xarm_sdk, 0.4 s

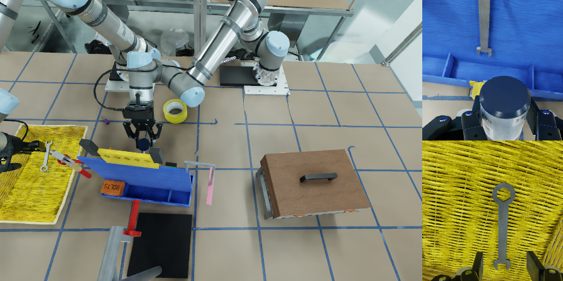R 509 -633 76, -31 -6 -95, 21 -98 -1, 51. L 512 -196 139, 62 -4 -79, 1 -100 6, 47. Camera 860 13 813, -48 5 -87, 1 100 5
right.set_servo_cartesian([509.5, -633.4, 76.1, -179.7, 18.3, 12.2])
right.set_gripper_position(491)
left.set_servo_cartesian([511.7, -196.4, 139.5, 175.8, -38.1, 3.3])
left.set_gripper_position(457)

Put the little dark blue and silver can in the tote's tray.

right.set_servo_cartesian([509.2, -633.2, 75.8, -179.7, 18.3, 12.2])
right.set_gripper_position(487)
left.set_servo_cartesian([571.4, -301.2, 116.2, 179.1, -57.7, -5.9])
left.set_gripper_position(72)
